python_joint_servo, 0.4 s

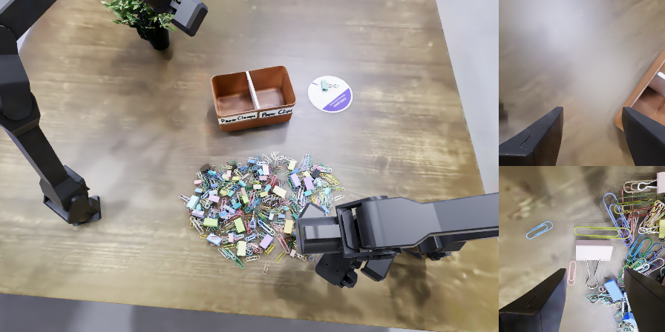R joints 31 78 49 -61 0 -52, -31 -196 63, 0 0 -100, 49 87 0, 38. L joints 40 109 116 -65 4 6, 404 167 248, 43 -31 -85, -59 -81 0, 38. Camera -108 -23 678, 37 4 -93, 9 -100 0
right.servo_j([0.539, 1.363, 0.853, -1.063, -0.006, -0.915])
right.gripper.move(0.038)
left.servo_j([0.698, 1.896, 2.025, -1.142, 0.064, 0.106])
left.gripper.move(0.038)

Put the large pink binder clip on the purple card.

right.servo_j([0.548, 1.407, 0.792, -0.957, -0.006, -0.888])
right.gripper.move(0.039)
left.gripper.move(0.039)
